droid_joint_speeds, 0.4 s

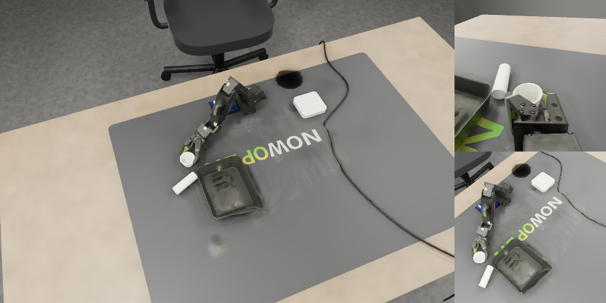R joints 67 34 28 -43 -4, 93 -199 25, 38 -87 -31, -92 -37 -6, 35. Camera 546 -269 763, -50 19 -85, 36 93 0

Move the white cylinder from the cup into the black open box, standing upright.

[0.13, -0.08, 0.51, -0.41, -0.01, 1.00]
